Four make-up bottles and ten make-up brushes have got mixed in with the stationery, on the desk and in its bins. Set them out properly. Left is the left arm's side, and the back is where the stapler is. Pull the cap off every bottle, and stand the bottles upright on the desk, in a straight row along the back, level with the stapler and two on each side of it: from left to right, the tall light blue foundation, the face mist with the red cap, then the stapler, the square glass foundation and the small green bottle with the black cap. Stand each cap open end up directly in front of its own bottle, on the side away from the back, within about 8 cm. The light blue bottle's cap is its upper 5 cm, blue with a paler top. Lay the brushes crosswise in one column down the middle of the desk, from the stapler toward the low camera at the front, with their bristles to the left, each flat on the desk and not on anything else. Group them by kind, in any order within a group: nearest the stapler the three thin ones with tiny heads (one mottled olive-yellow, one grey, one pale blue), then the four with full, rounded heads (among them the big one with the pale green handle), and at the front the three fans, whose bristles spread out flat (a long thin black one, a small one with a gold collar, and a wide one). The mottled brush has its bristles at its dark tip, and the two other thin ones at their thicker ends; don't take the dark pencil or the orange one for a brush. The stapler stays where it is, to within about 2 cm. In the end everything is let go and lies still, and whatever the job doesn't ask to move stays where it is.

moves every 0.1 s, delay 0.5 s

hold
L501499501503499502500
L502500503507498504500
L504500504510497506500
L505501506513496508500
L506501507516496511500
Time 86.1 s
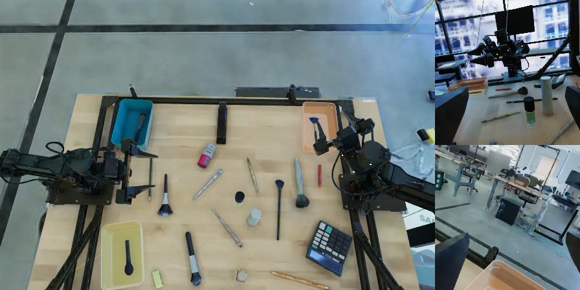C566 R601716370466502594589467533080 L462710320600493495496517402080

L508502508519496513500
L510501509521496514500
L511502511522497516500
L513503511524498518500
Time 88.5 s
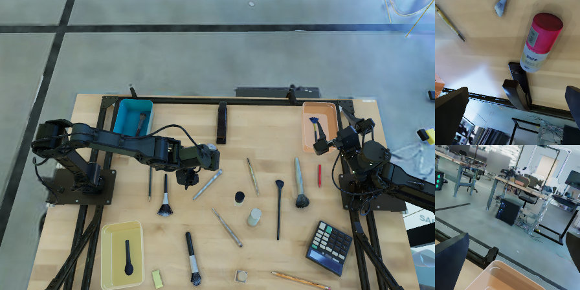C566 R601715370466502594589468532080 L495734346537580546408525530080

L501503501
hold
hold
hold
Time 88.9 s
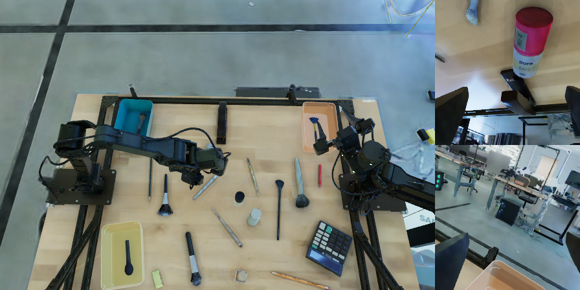C566 R601715370466502594589468532080 L498741349526582551409503542080

hold
hold
hold
L496513506500499501492
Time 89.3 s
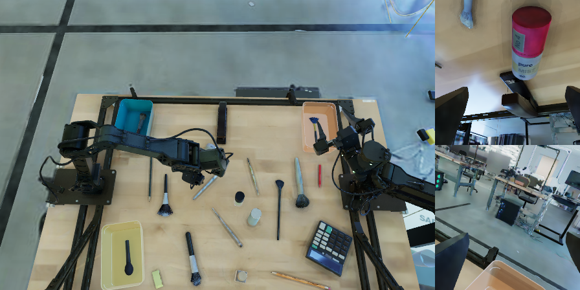C566 R601715370466502594589468532080 L498742349524582551410499544080

L492525513500498502492
L495531516500498502494
L503529514
L506528514
L506527513
L503517508
L501510504
L502508503
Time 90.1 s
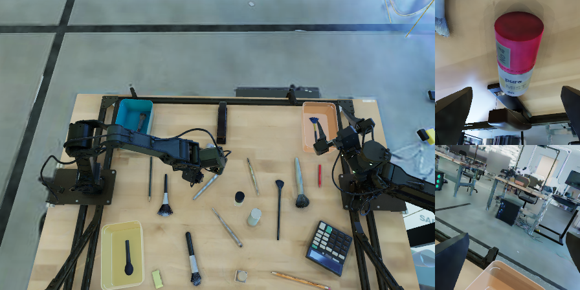C566 R601715370466502594589468532080 L497751354522583552409498541073

L501506502500501500460
L500502500500501500460
L499500500500500500460
L500500500500500500460
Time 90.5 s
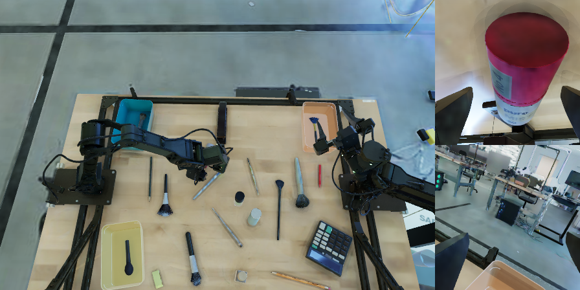C566 R601715370466502594589468532080 L499759358522583552409498541073

L500500500500500500465
L499500500500500500465
L500500500500500500465
L499483500
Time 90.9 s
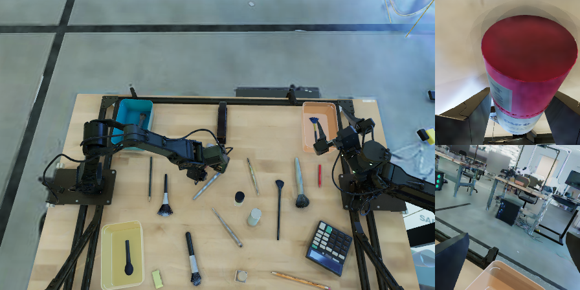C566 R601715370466502594589468532080 L499761359522583552409498542039

L499465500
L500472500
L500492500
hold
hold
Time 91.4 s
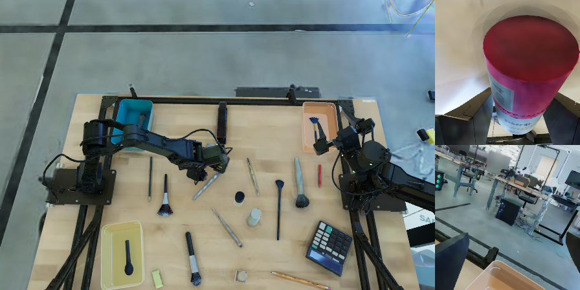C566 R601715370466502594589468532080 L499760359522583552409498542037

hold
hold
R499500500
R498498499499499503500
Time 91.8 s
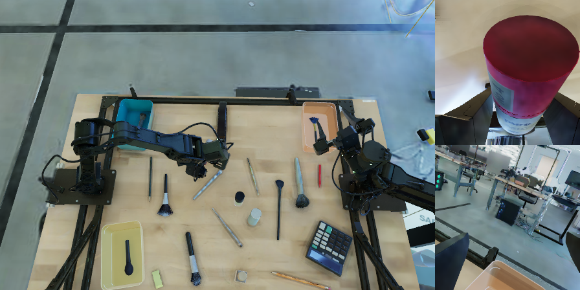C566 R601715370466502594589468532080 L499752359522583552409498542037

R496497498498498506500
R493494497497497508500
R491493495496496510500
R489491494495495513500
R487490493493494515500
R485488492492493517500
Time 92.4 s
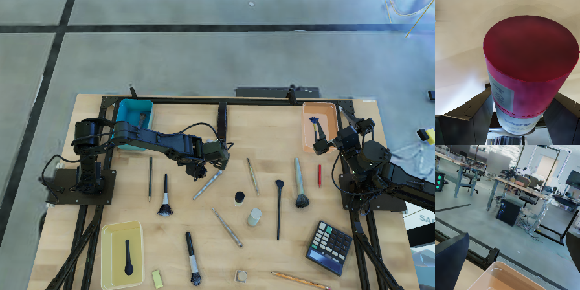C566 R600715370466502594589470533080 L499752359522583552409498542037

R483487491491493519500
R481487489489492520500
R480485488488492521500
R478485486487491522500
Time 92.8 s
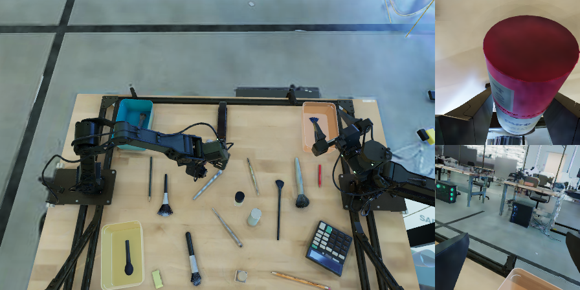C566 R596713368460502592591486540080 L499752359522583552409498542037

R477485485486490522500
R476484483484490523500
R476485482482490522500
R474484479481489522500
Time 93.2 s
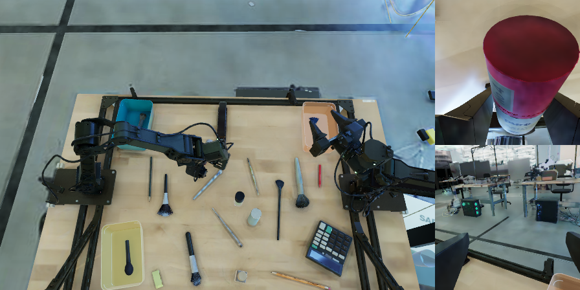C566 R589708364450501587586516549080 L499752359522583552409498542037

R475485478481490522500
R474486476480489522500
R475486475479489521500
R476486474478489519500
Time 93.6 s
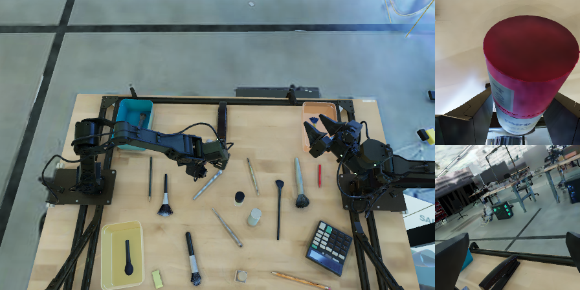C566 R579703358438500579568551553080 L499752359522583552409498542037

R476487472478489518500
R477488471478489517500
R478489471478490516500
R480491471478490514500
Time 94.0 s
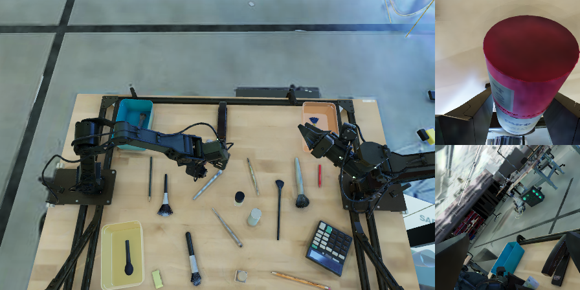C566 R568697349428499569540581543080 L499752359522583552409498542037

R482491471478491513500
R483493471479491511500
R485493472481492511500
R487494474483492509500
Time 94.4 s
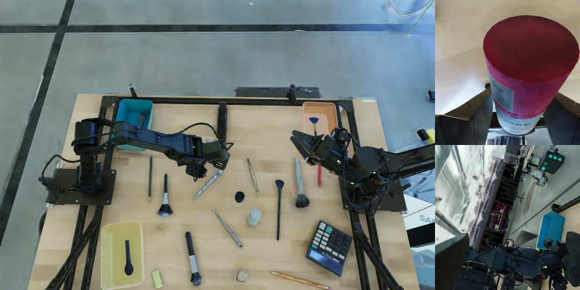C566 R558692338418498557512597520080 L499752359522583552409498542037

R488495476484493508500
R490495479486494506500
R492497482488495505500
R495497486490496504500
